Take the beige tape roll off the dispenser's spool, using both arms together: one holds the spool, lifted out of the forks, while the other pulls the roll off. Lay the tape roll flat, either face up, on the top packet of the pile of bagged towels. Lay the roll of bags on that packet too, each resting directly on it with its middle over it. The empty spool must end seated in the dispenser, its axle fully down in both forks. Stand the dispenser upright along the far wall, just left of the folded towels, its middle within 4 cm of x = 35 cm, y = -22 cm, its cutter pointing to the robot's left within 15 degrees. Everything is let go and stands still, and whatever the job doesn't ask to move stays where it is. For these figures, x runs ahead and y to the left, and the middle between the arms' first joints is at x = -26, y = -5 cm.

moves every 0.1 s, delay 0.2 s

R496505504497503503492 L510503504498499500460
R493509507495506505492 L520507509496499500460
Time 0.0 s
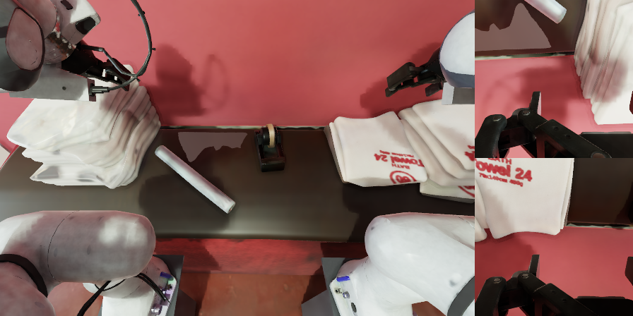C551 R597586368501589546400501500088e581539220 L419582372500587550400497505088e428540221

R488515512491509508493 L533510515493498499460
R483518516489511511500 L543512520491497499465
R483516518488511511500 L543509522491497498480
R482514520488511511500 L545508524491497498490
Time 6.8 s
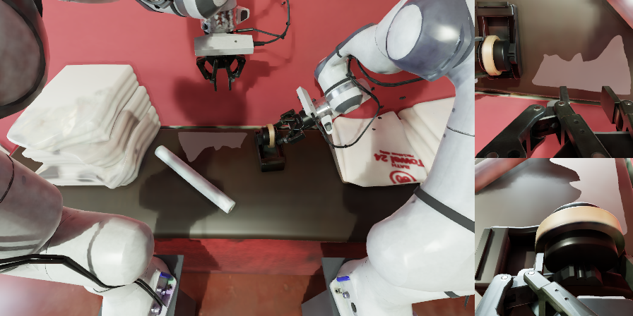C551 R530663409418556491489500599080e581536336 L485603402500600500400500490038e438514294

R491502497
R490502496
R492501497
R495501497
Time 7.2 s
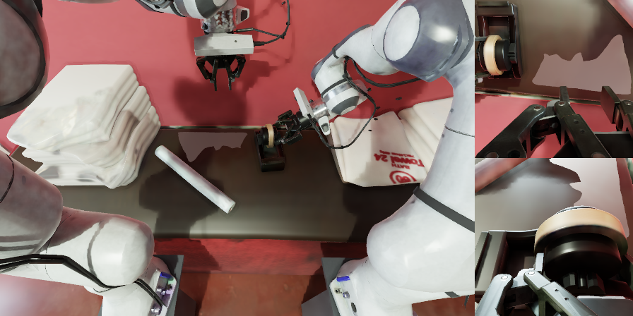C551 R527664409418556491489500599080e580536336 L485603402500600501400500490038e438514294

R497501497
R499500497
R499500497
R499500497
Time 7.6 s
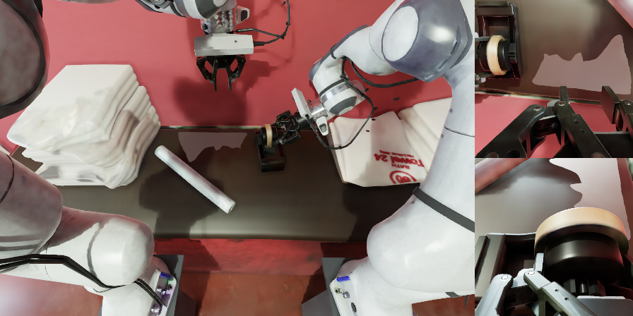C551 R526664408418556491489500599080e579536336 L485603402500600501400500490038e438514294

R499500497
R499500497
R500499498
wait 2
R501498500
R501498500
R501498500
R501498500
R501498500
R501498500
R501498500500500500460
R501498500500500500460
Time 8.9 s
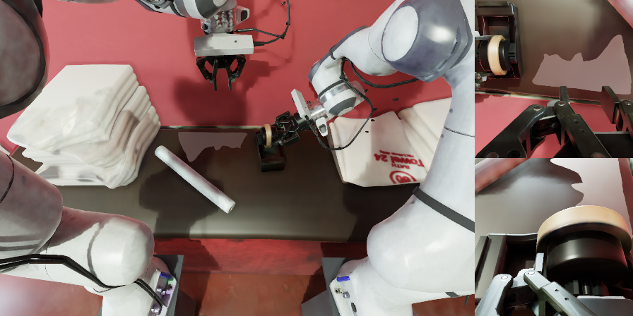C551 R526664408418556491489500599080e579536336 L485603402500600501400500490038e438514294

R501498500500500500460
R501498500500500500460
R501498500500500500460
R500498500500500500460
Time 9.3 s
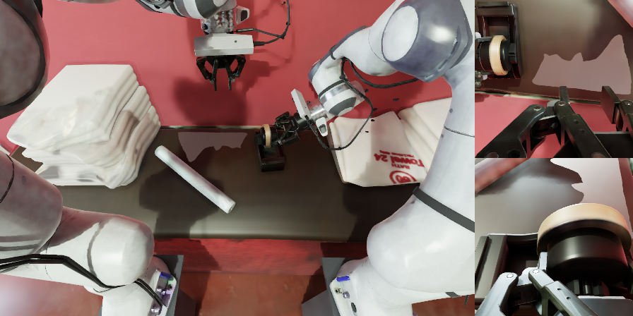C551 R526664408418556491489500599074e579536336 L485603402500600501400500490038e438514294

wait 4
R500495499
R500492499
R500486499 L511503501
R501482499 L521505501
R501474498 L534509502
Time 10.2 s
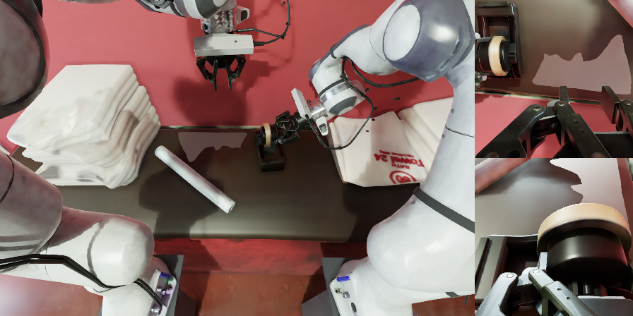C551 R526663408418556491489499599074e579535335 L486603402500600501400500490038e439514294

R501469496 L544513504
R501471494497499500490 L542513506
R501469491496499500490 L545513509499497501500
R502468489496498499490 L546513512499497501500
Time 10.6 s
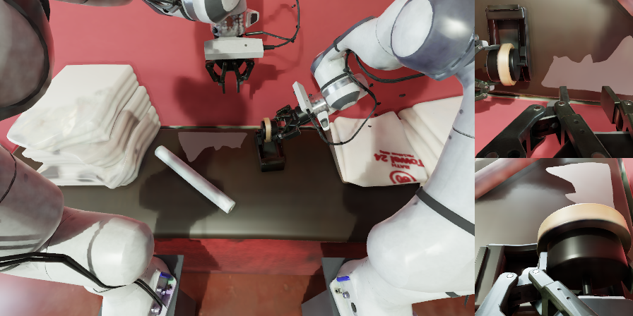C551 R526655410417556493490497599074e580531331 L495606401501600501400501492038e440515296

R502469488496498499490 L544512513500497502500
R502472488496498499490 L544514514500498503500
R502477488496499499490 L540514514501498503500
R502483488496499499490 L536514514501498504500
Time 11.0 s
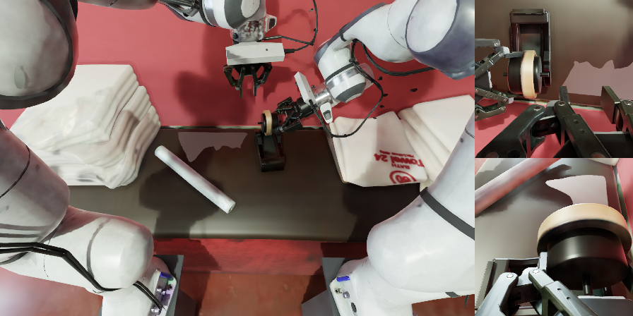C551 R525646409417556493490496599074e580527326 L508609401503600500401503490038e442517302

R503488488496498499490 L531513514501498504500
R502493490496498499490 L520509513501499504500
R502497492495498499490 L516509512501499503500
R502499493495498499490 L513509511501499503500
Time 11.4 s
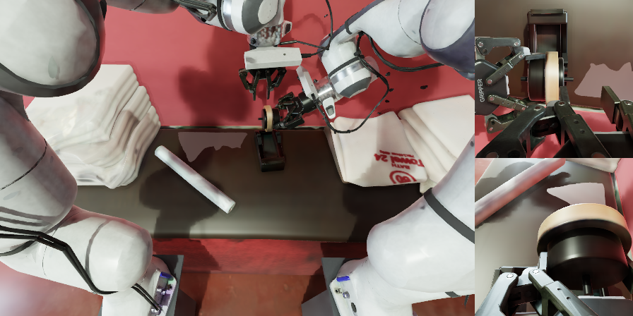C551 R525641407417556494490496599074e580525322 L517613402503600499401503490038e445519308

R502500494495498499490 L512509510502498504500
R502500494496498499490 L512509510502498504500
R502500495496498499490 L513509510502498504500
R502500497497499499490 L512509510502499504500
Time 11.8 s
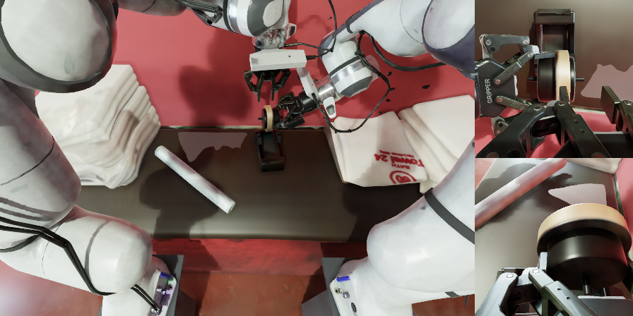C551 R526641407417556493490497599074e580524321 L520614403503600498401503490038e446520311

L512509510502499504500
L511509510502499504500
R499499502 L508507510502498504500
R499499502 L506505509502498503500
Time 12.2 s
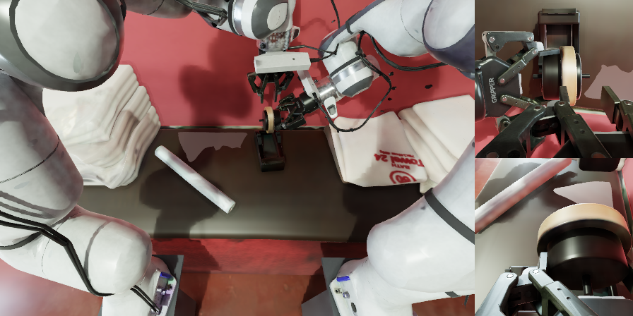C551 R526641405418556491489500599074e580524321 L522616403503600498401503490038e447521313

L504504509502498503500
L503503509502499503500
L503503508502499504500
L503503507502499503500
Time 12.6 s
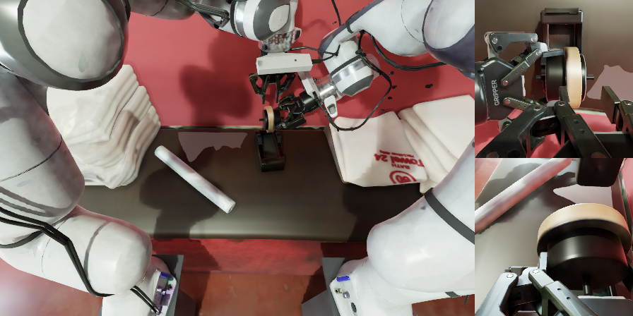C551 R526641406418556491489500599074e581524321 L523617403503600499401503490038e448522314

L503503504
L501502502
L498500501
L497499500
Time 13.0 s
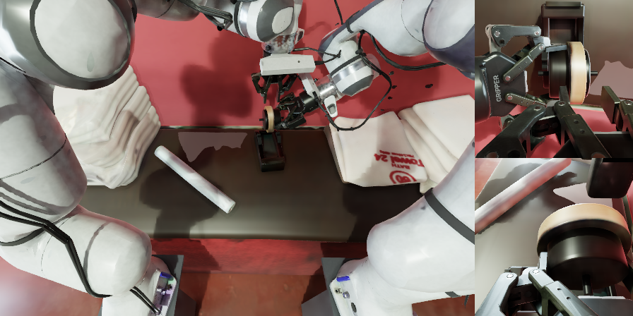C551 R526641406418556491489500599074e580524321 L524618405501600501401501489038e448523316

L496498499
L497498498
L498498498
L498498498
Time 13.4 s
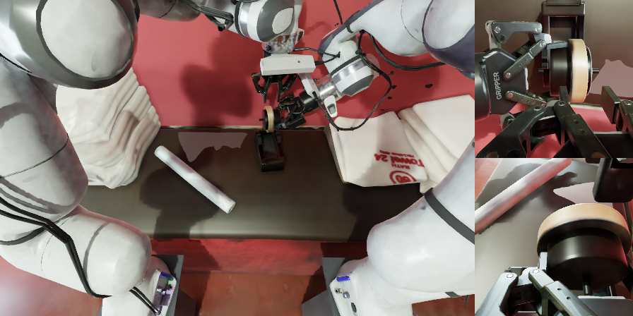C551 R526641406418556491489500599074e580524321 L524618406500600501401500489038e449523316

L498498498
L498499498
L498499499
L500507499
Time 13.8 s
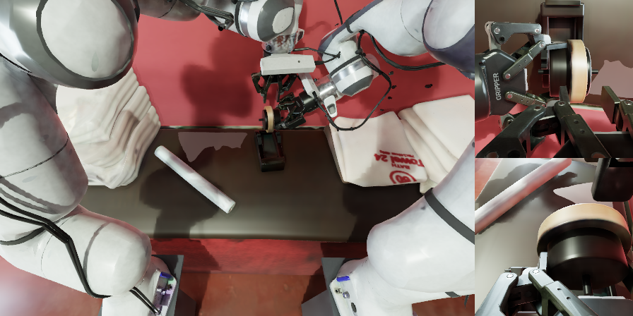C551 R526641406418556490489500599074e580524321 L524618405500600500401500489038e449523316

L500513499
L501517499
L502520500
L503521501
L504521503
L504520503
L504516503
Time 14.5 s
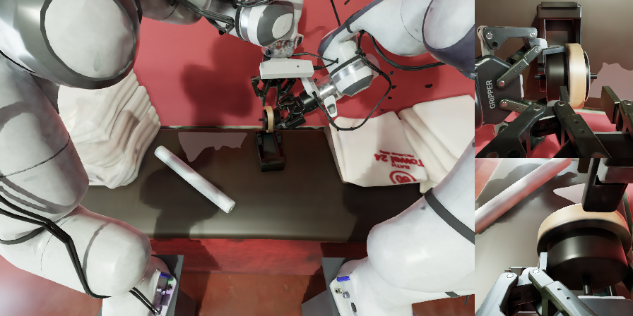C551 R526641406418556490489500599074e580524321 L523622405499600499401499490038e449523317

L504515503
L504515503
L504514502
L504513502
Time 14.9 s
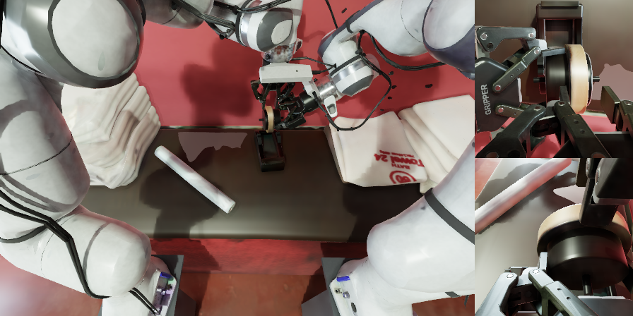C551 R526641406418556491489500599074e580524321 L523624405499600499401499490038e449524318

L504510502
L504509502
L504508503
L504508503
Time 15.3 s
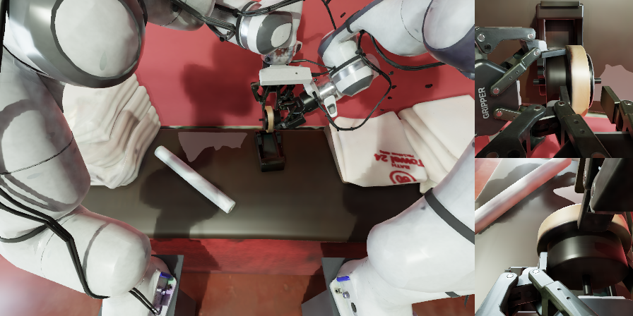C551 R526641406418556491489500599074e580524321 L523625405499600499401499490038e450524318

L503507502
L502505501
L501502500
hold
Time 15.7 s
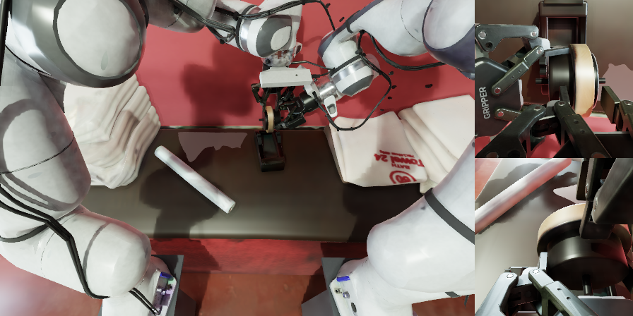C551 R526641406418556491489500599074e580524321 L524627405500600500401500489038e450524319

hold
hold
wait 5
L500499500500500500462
L500499500500500500462
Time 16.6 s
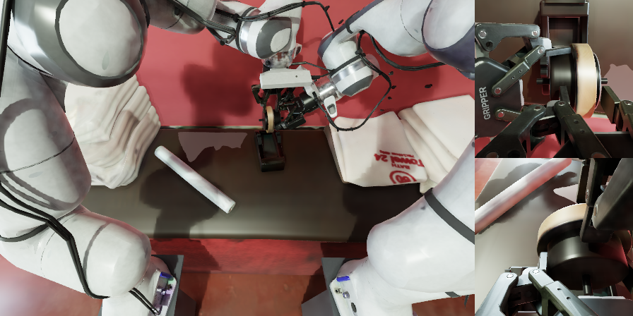C551 R526641406418556490489500599074e580524321 L524628405500600500401500489038e450524319

L500499500500500500463
L500499500500500500478
L500499500500500500481
L500499500500500500481
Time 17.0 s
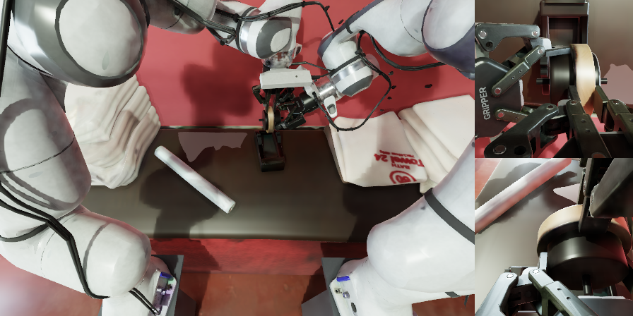C551 R526641406418556491489500599074e580524321 L524628405500600500401500489020e450524319

L500499500500500500481
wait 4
L495499499
L490499499
L484499498
L478499497
L474500496
L472500495
L466499494
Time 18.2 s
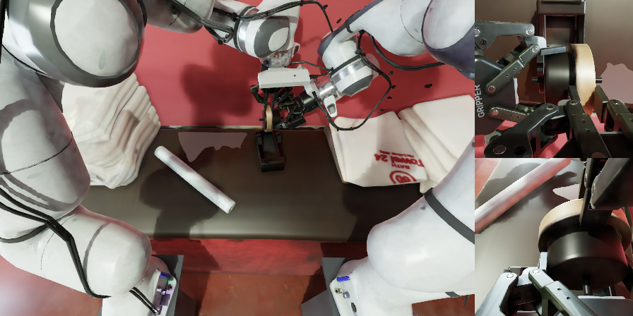C551 R526641406418556491489500599074e580524321 L521627406499600501401499488020e449523317

L460497493499502499490
L453492491499502503490
L450488489499502506490
L452486486498502508490
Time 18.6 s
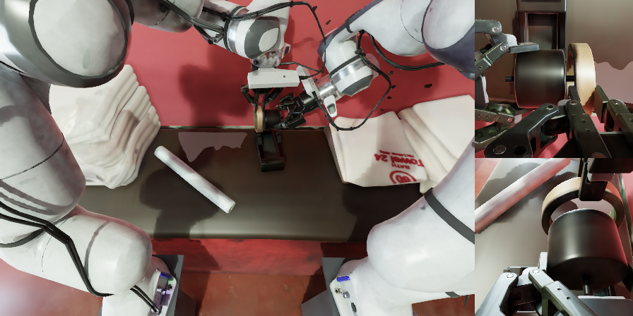C551 R526641406418556491489500599074e580524321 L511627406496600501401497488020e446521314

L451483484498502513490
L449481485498503516490
L452482486499503517490
R500505500 L452482487499502517490
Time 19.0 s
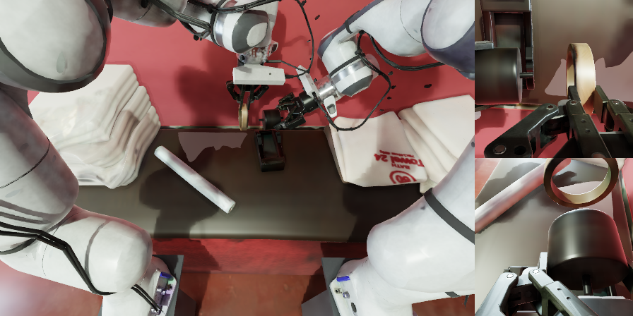C551 R526641406418556491489500599074e580525321 L498622403485599501402486489020e444519308

R501510501 L452482486499501518490
R501514502 L455484487499501517490
R501518504 L454483486499501518490
R501520506 L453483486498501519490
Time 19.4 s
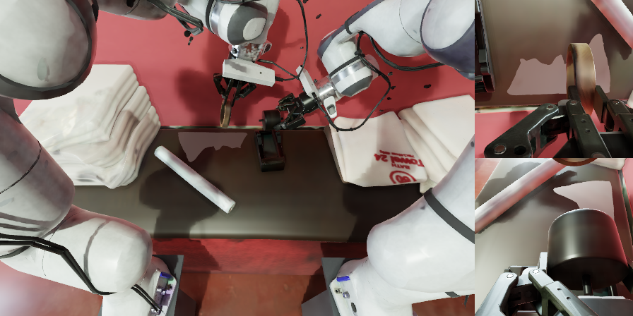C551 R526642405418556490489501599074e580525322 L485616401468595501406468491020e443517305

R500518507 L458485486498500517490
R500518508 L458485486498501518490
R499518509 L457485485499501519490
R499515509 L462488486499501517490
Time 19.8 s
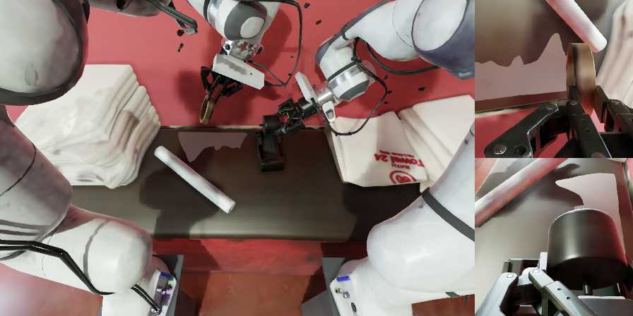C551 R527648405419557489488502599074e580527325 L473610399451587501413451491020e443517303

R498510508 L461487485499501517490
R498505508 L457486485498501519490
R498501507502501502490 L463488486498501516490
R498498507502501502490 L461487485498501518490
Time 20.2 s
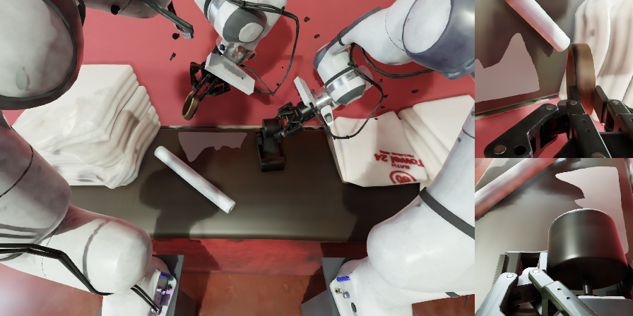C551 R527652406419557489488502599074e580529328 L461606396436576501424436491020e443516301

R498498506502501502490 L459486485498502519490
R498498505 L464488486498502517490
R499499504 L463488485498501517490
R499500503 L459486484498501519490
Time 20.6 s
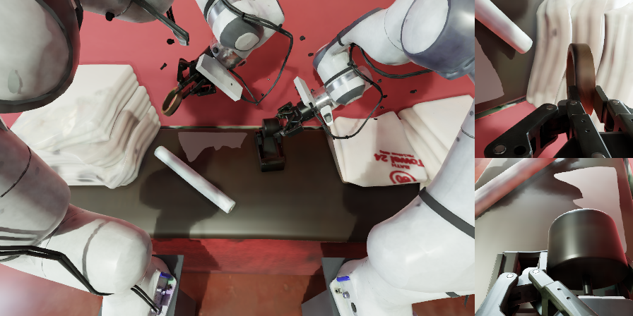C551 R527652407418557490488501599074e580529329 L450602394423563502437423492020e442516300

L464488485498501516490
L462488485498501517490
L458487485498502518490
L460488485497501517490
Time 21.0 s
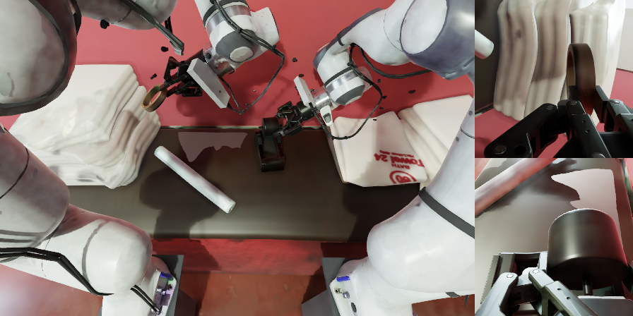C551 R526652408418556490488500599074e580530329 L440598392413549502451413492020e442516299

L456490486497501515490
L453492487497501513490
L449492487497501513490
L460494488497500509490
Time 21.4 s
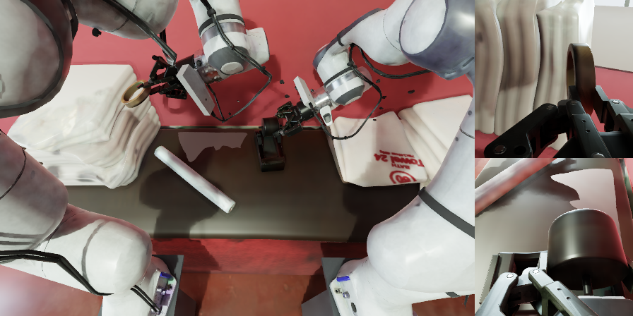C551 R526652408418556490488500599074e580530329 L429594391406534503466406493020e441515298

L459496488498500506490
L457498490498500505490
L450499492498501505490
L460502493497501502490
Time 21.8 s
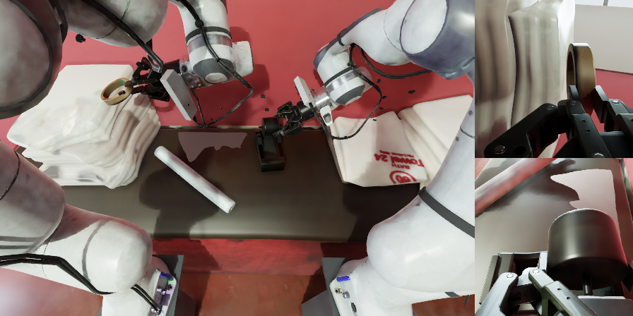C551 R526652408418556490489500599074e580530329 L417592389403525502475403493020e440515296

L462505493497501500490
L466505494497501499490
L468504495497502499490
L470504495497502499490
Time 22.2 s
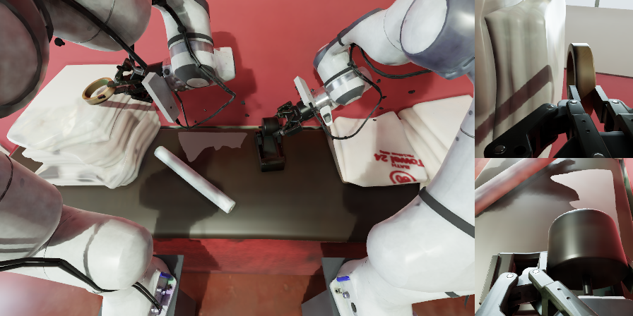C551 R526652408418556490489500599074e580530329 L406592388402522502478403493020e438514293

L475504495497502499490
L479503495496502499490
L482503495496501499490
L484503496496501499490
